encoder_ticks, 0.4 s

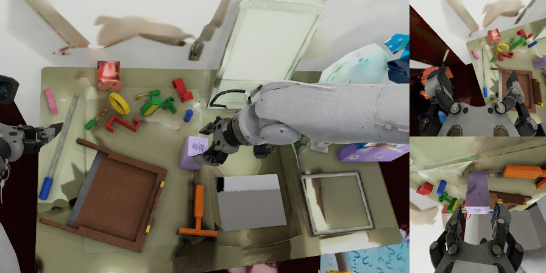R joints 32 -92 -69 -88 -161 18 -5, 425 -18 108, 7 37 -93, -99 15 -1, 68. L joints 84 -84 -116 -117 61 -34 -69, 455 344 211, 78 -22 -59, -27 -96 1, 121. Camera 157 193 866, 35 -26 -90, -10 -97 24
2409,1004,1260,1051,221,2249,1986,68,3001,1088,725,721,2743,1664,1264,121

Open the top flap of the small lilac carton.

2395,963,1225,1072,248,2257,2019,64,3001,1088,725,721,2743,1664,1264,121
